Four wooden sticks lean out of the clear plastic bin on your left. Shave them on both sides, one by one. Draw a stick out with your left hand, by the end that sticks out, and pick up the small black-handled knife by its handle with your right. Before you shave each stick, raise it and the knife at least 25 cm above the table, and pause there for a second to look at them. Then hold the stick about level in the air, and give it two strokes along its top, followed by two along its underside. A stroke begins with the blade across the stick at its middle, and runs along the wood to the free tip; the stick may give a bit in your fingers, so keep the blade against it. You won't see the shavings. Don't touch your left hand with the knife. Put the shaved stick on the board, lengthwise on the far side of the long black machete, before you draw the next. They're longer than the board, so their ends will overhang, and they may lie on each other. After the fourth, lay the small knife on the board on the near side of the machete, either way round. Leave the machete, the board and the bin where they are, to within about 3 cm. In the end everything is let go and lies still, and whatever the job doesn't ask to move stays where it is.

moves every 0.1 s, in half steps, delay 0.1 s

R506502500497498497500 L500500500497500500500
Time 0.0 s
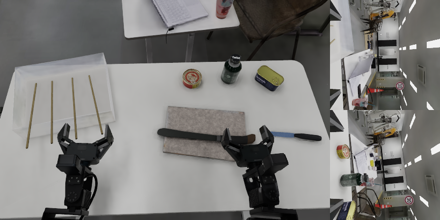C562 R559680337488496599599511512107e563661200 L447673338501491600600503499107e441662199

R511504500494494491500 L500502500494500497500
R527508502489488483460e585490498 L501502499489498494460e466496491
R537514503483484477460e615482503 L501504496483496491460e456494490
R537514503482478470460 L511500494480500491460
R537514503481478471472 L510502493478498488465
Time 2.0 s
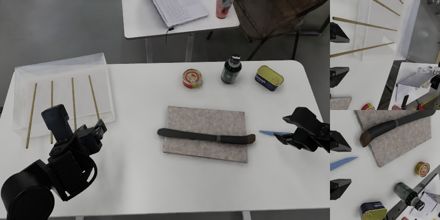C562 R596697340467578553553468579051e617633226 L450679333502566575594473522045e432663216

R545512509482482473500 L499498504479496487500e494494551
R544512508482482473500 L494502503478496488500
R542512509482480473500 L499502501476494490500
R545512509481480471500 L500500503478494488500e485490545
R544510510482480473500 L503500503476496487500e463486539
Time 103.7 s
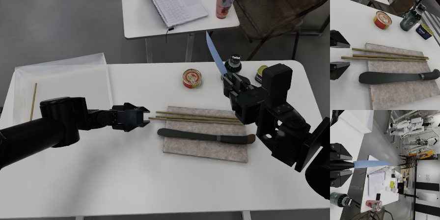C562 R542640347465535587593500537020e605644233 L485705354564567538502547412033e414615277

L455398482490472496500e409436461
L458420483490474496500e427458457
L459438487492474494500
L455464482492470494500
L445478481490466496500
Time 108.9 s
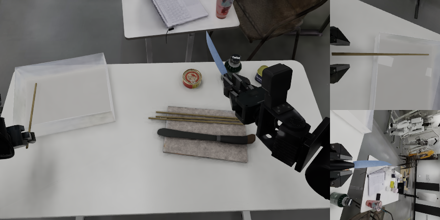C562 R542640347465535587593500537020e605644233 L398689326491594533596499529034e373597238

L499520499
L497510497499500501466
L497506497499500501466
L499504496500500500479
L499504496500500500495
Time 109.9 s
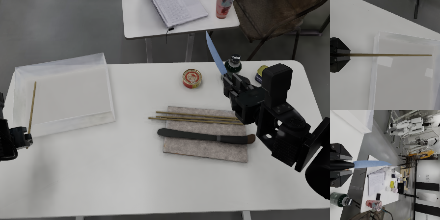C562 R542640347465535587593500537020e605644233 L397691326489593535596500529006e373597238

L510450476527500507495
L523450478522508512495
L536456485518516516495
L548464501510522519495
L555474505501526521495
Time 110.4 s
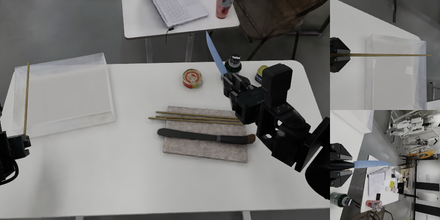C562 R542640347465535587593500537020e605644233 L402679322482583553597507522006e370595228

L562470518501530524495
L561468519503530525495
L563468519504530524495
L562470518505530523495
L562470518507530524495
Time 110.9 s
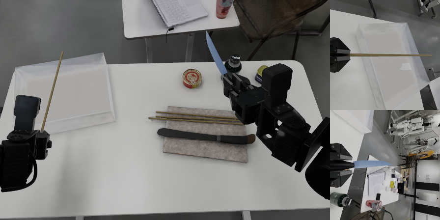C562 R542640347465535587593500537020e605644233 L416673324478578559595530497006e373596237

L562472518507530524495e519516543
L563474516507530524495e521516544
L563478513507530524495
L566478514508530523495
L563474516511530523495
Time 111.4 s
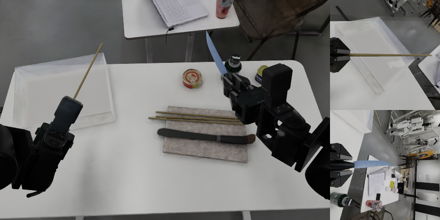C562 R542640347465535587593500537020e605644233 L432667328478568570582552475006e378599249

L563476513514530523495
L563478513514528523495
L562482512512528521495
L563480513512530521495
L562480512515530521495
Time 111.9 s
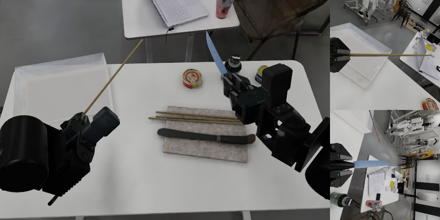C562 R542640347465535587593500537020e605644233 L447661332485555582561571464006e385600260

L563478513517530520495
L562482512517528520495e531514529
L563482513518528519495e529516527
L565488509518528516495
L562488509520528517495
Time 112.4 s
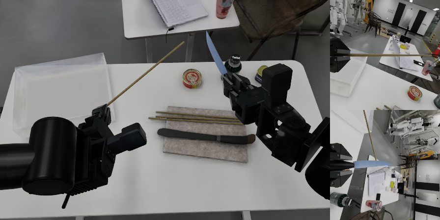C562 R542640347465535587593500537020e605644233 L463656336500539592536586464006e393601268

L562488509520528517495
L561488511520528514495
L535494505511516509495
L528496503510514507495
L534490509514516509495
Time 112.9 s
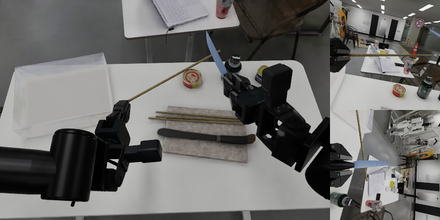C562 R542640347465535587593500537020e605644233 L476654338516525596519594473006e399601274

L532494507511514509495
L523496506508510506495
L518496504507508504495
L517496506506508506495
L517494506507508504495
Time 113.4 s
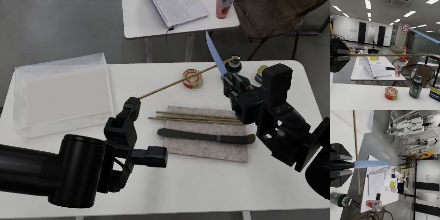C562 R542640347465535587593500537020e605644233 L483652339525517595511597479006e402599276

L514494506506506503495e504502501
L513498504504506504495e504502501
L508498503504504501495
L506500503503502503495
L506498503503502503495
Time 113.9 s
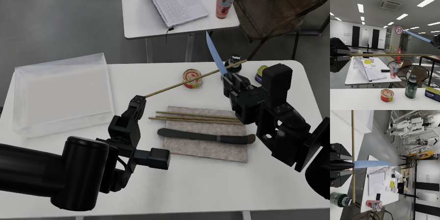C562 R542640347465535587593500537020e605644233 L486652340530514594508598483006e403599277

L504496504
L500498503
hold
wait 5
L500500503500500500508
hold
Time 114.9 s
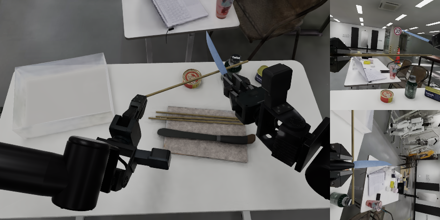C562 R542640347465535587593500537020e605644233 L487651340531513594507598484006e404599278

hold
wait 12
R497516494494502506490 L503508500503502500500
R494532489487504510490 L507516501503504500500
R495548483480508511490 L514538503504508501500
R496554482479510512490 L521552504508512503500
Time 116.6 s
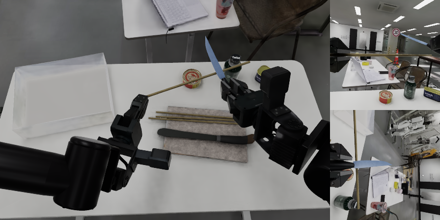C562 R541644345465539585593507535020e603646232 L489653341533510594507599487006e405600278

R495558480477508514490 L523566503508512506500
R495562480476508515490 L524568505508512506500
R495560480476510515490 L525566506510514504500
R495560480476510515490 L524568507510514504500
R493558482477508514490 L518560504507510504500
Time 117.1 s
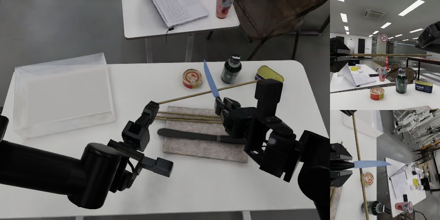C562 R539659340466552578594525524020e596651228 L496667343545502589503600496006e412606280

R492560483479508512490 L516550502507508504500
R492558489487504507490 L511530500504506501500
R493556493 L504518499e500516494
R501544496 L500506500e496510496
R509532497 L496504499
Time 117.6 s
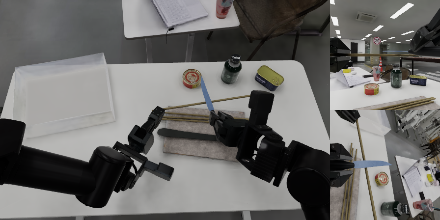C562 R537672337465558574592534517020e592654225 L499675344550500587500600500006e417612281

R538518505
R561512508
R578508514
R578506514
R579506512
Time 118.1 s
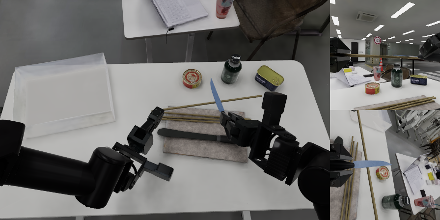C562 R548675339464558573592535518020e598651223 L499675344550500587500600500007e417612281

R579506512
R579506512
R578506514
R578506514
R580504514
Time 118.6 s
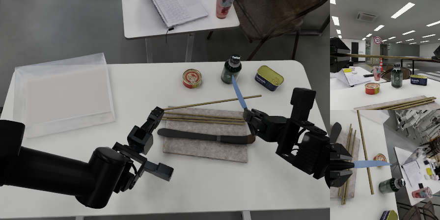C562 R566676342464558573592535518020e606645223 L499675344549500587501600500007e417612281

R579504512
R578504514
R576504512
R564486511
R548468509
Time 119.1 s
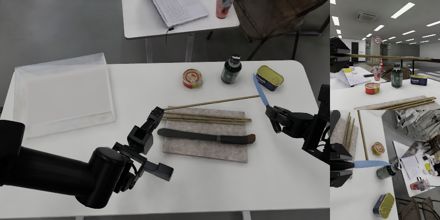C562 R583677345464558573592535517020e612640223 L499675344549500587501600500006e417612281

R513456504
R490452498
R458468494
R438488491
R425500486
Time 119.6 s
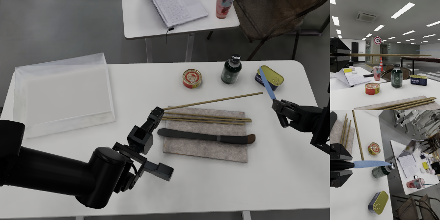C562 R582669345466559574593533516020e613639224 L499675344549500587501600500006e417612281

R427500485
R427500485
R427500485e462532501
R425500486e460532502
R424498488
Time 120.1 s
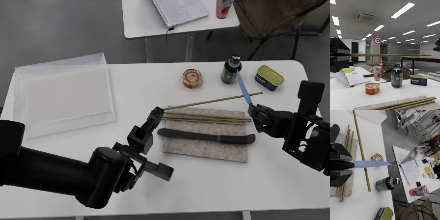C562 R564669342466559573593534516020e605646224 L499675344549500587501600500006e417612281

R425498486
R425498486
R425498486
R424498485
R435510488
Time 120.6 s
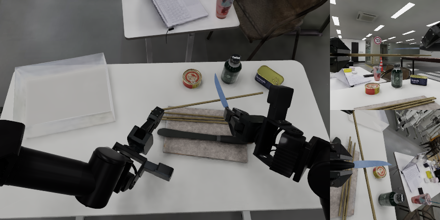C562 R546669339466559573593534516020e596652225 L499675344549500587501600500006e417612281

R445520489
R472530494
R490536496
R523526500
R542514503
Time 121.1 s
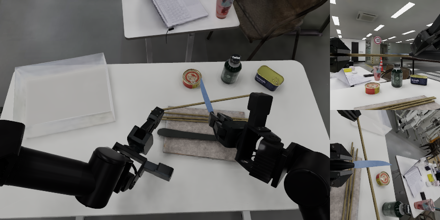C562 R538674337464558573592535518020e592654224 L499675344549500587500600500006e417612281

R568508512
R576508512
R579506512
R579506512
R580506514
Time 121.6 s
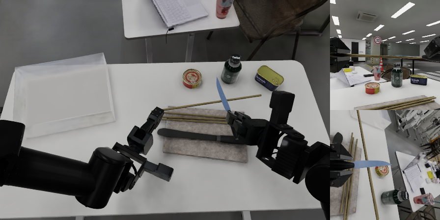C562 R553676340464558573592535518020e599650223 L499675344549500587500600500006e417612280

R578506514
R578506514
R579504512
R579504512
R578504514
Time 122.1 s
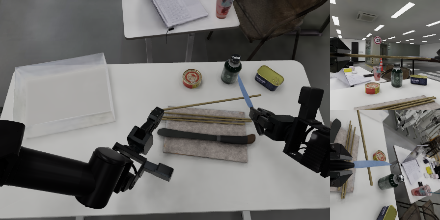C562 R571676343464558573592535518020e607644223 L499675344549500587501600500007e417612280

R580504514
R578502514
R551516509502502490490
R525528506502502484490
R473524493503500480490
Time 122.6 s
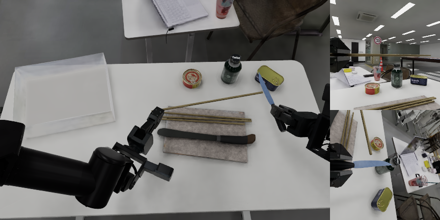C562 R586679346467559574594531517020e612640223 L499675344549500587501600500006e417612281

R445510487505502476490
R424500485504498479490
R427502485504498479490
R424498485504498479490
R424498485502498479490
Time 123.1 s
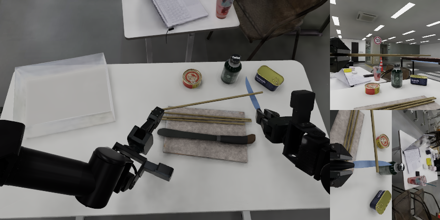C562 R573681344482562577598509516020e607644222 L499675344549500587501600500006e417612281

R424496488504498479490
R422496489506498477490
R422498486504498479490
R422496486504498479490
R422496486504498479490
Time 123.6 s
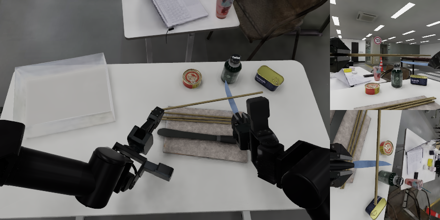C562 R556681340496561579598487515020e599650226 L499675344549500587501600500006e417612281

R424496488504498479490
R451496492503498489490e463518514
R459496495501498493490
R465498495503500489490
R460498494502500490490
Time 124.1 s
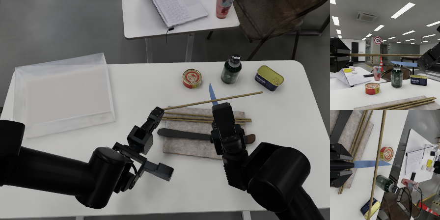C562 R543681338505559581595472515020e590654230 L499675344549500587501600500006e417612281

R469500494500500492490
R480498497
R484498498
R487496498501500499490
R486494497
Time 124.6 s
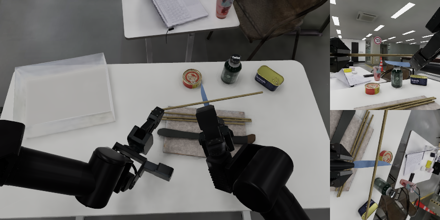C562 R537680337508558581593468515020e584656233 L499675344549500587501600500006e417612281

R486494497
R484492498500500497490
R486494497
R490496498
hold
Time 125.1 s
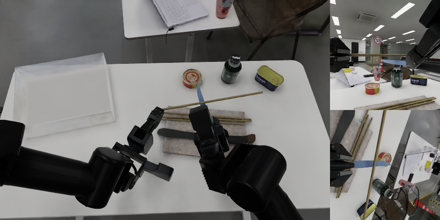C562 R534679336509558581593466514020e581657234 L499675344549500587501600500006e417612281

hold
hold
R499488501
R499478504503498500490
R506472509
R513474507
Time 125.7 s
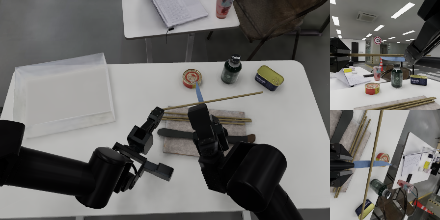C562 R533676336508557581593466515020e582657234 L499675344549500587501600500006e417612281

R539482512
R561488516e557478504
R579492518e569470499
R585492518
R580494517
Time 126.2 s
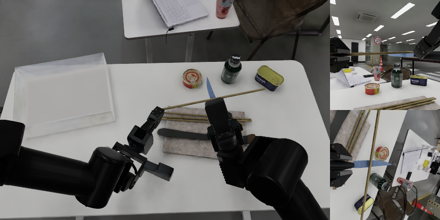C562 R544673339507558582593467516020e590653235 L499675344550499587501600500007e417612281

R579496515
R579496515
R580496514
R580496514
R582496515
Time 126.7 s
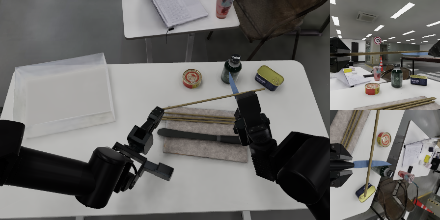C562 R562672343507557582593467516020e603646232 L499675344549500587501600500007e417612281

R580496514
R580496514
R580496514
R580496514
R561516511
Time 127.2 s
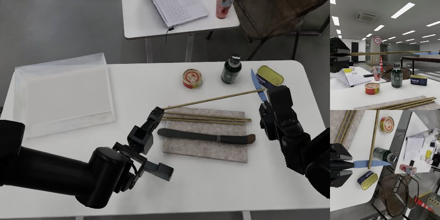C562 R579672346506557582593467516020e612638228 L499675344549500587501600500007e417612281

R541536508
R504548496
R480542491
R449524488
R432510485
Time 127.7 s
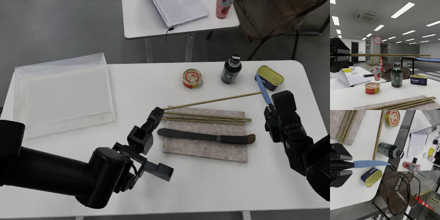C562 R583679346508557582593465515020e613638227 L499675344549500587501600500006e417612281

R427498488
R427498488
R425498489
R427500488
R427500488
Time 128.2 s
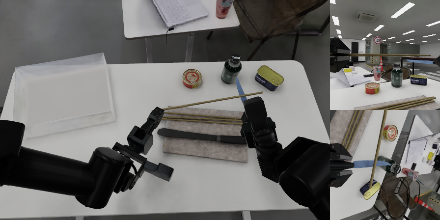C562 R565680343509557582593465514020e604645229 L499675344549500587501600500006e417612281

R427500488
R427498488e446532508
R427498488e445530506
R425500486
R427500488
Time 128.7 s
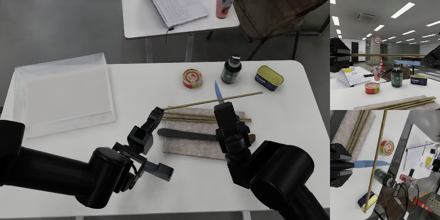C562 R547680340508557582593465514020e592653232 L499675344549500587501600500006e417612281

R434492489
R436484489
R462470495
R482462498
R514470506
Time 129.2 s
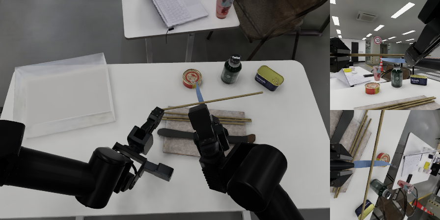C562 R534677337508557581593466515020e582656234 L499675344549500587501600500006e417612281

R531482509
R558490513e552480502
R576494515e567474497
R583494519
R579494515
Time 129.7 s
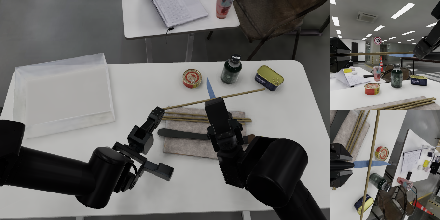C562 R544673339507557582593467516020e590653235 L499675344549499587501600500007e417612281

R580494514
R579494515
R579496515
R580498514
R580496514
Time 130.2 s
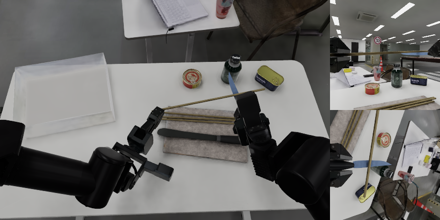C562 R561672343506557582593467516020e602646232 L499675344549500587501600500007e417612281

R580496514
R582496515
R580496514
R576490512
R571486512500500500490
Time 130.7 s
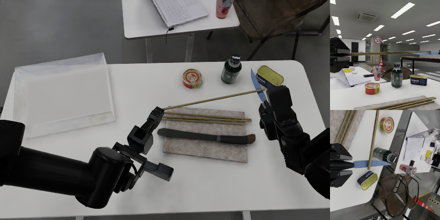C562 R579672346507557582593467516020e612639228 L499675344549500587501600500007e416612281

R547468508499498504490 L499506504494500500490
R525452500497498508490 L499512507489502500494
R490468487494484511490 L496520513479506498495
R468492476494472511490 L491532517470506498495
R458514466491466511490 L488534522466506500495
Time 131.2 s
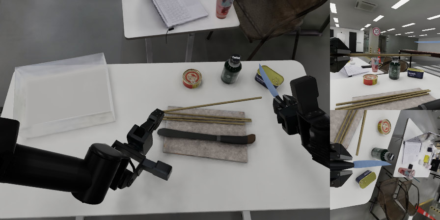C562 R583665345494560580594475525020e618632227 L498680345552511585501599486006e415610281

R455518463490466510490 L491536523465508498495
R457518461491466508490 L490534524466508497495
R452518463490466510490 L488536522465508498495
R454522461490466510490 L488536522465508498495
R454520464490466510490 L488534525466506500495
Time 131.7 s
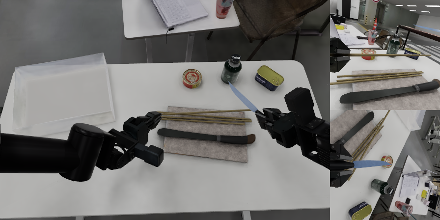C562 R569669336463564567582489556020e624624223 L497692348559539571500588452006e413607281

R455522463490466510490 L488536525466506500495
R457518467493466510490 L496536521466508497495e509524497
R475512477494478506490 L494540520465506498495e516534496
R490506490496490501490 L493542518463506497495
L500540514472506497495
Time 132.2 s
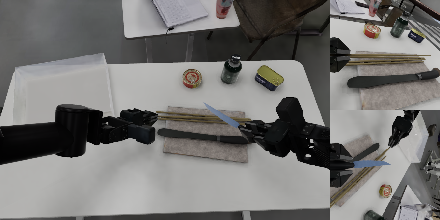C562 R558673328442564550565500576020e625621224 L494703353563560549495566425006e415611280

L498540510479502498495
R504500501 L503536503483502497495
R504500501 L503522503490502498495
L503518503
L507514501496502499495
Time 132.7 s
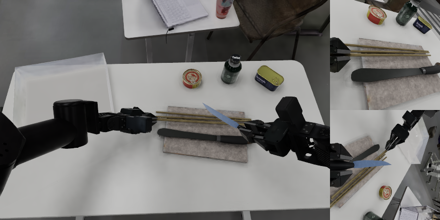C562 R558673328441564549565501576020e625621225 L493711354565566537494553415006e422619280

L504516499
L503514500
L504514499497500500495
L507512499
L506510500
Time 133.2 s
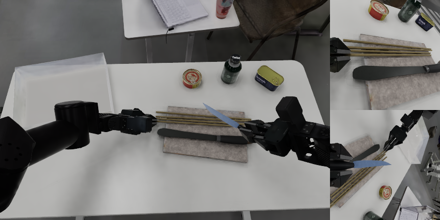C562 R558673328441564549565500576020e625621225 L493715354565567535493551414006e426623279

L504508499
L503506497
L504502496
L504502496
L503502497
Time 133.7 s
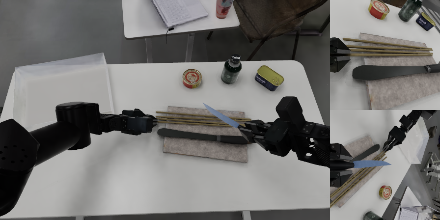C562 R558673328441564549565500576020e625621225 L493716354565567535494550414006e427624279

hold
hold
hold
L501500499499502499514
L501500499499502499512
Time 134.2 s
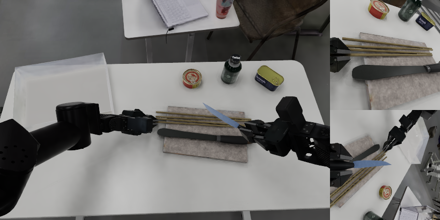C562 R558673328441564549565500576020e625621225 L493717354566567534493550414006e428624279

L501498501500498500509
L503496503
L500496503
L497498503
hold
